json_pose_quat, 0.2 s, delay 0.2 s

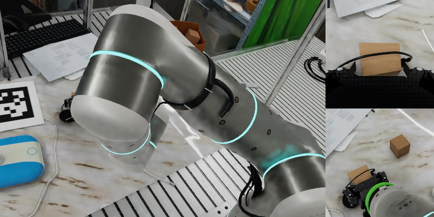R 664 129 38, 69 -17 -71, -23 -97 0, 80. Camera -33 464 831, 49 -52 -70, -54 -81 23
{"arm": {"position": [0.664, 0.129, 0.038], "rotation": [0.045, 0.917, -0.109, 0.380], "gripper": 0.080}}

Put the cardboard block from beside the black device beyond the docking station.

{"arm": {"position": [0.669, 0.127, 0.034], "rotation": [0.046, 0.917, -0.109, 0.380]}}
